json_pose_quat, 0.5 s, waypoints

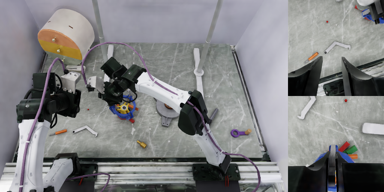R 274 160 134, -3 59 -81, 100 6 1, 9. L 205 289 218, 59 -21 -78, -34 -94 0, 38. Camera -175 42 954, 51 -4 -86, -1 -100 4
{"right": {"position": [0.274, 0.160, 0.134], "rotation": [0.224, -0.651, -0.693, -0.216], "gripper": 0.009}, "left": {"position": [0.205, 0.289, 0.218], "rotation": [0.058, 0.930, -0.160, 0.326], "gripper": 0.038}}

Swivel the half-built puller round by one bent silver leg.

{"right": {"position": [0.273, 0.162, 0.128], "rotation": [0.236, -0.647, -0.695, -0.206], "gripper": 0.000}, "left": {"rotation": [0.058, 0.930, -0.161, 0.326], "gripper": 0.039}}
